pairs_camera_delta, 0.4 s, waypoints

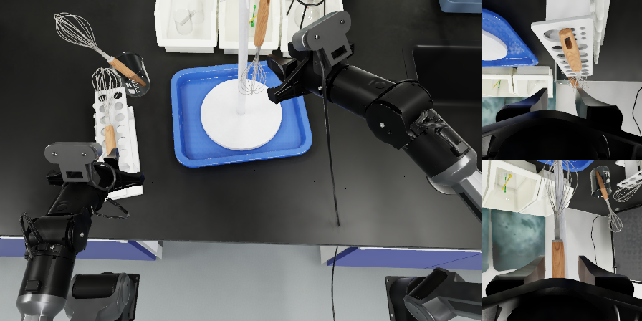R 71 -171 592, -57 -50 65, -79 53 -29, 39. L -263 -11 693, 0 -60 80, -100 0 0, 33. Camera 807, 1 -40 -92

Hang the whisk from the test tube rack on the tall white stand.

R: position x=+53 y=+62 z=+4 rotation rx=+5.8 ry=+0.2 rz=+0.6 grip=+1 | L: position x=-21 y=-55 z=+31 rotation rx=-34.7 ry=+0.9 rz=-11.2 grip=-1
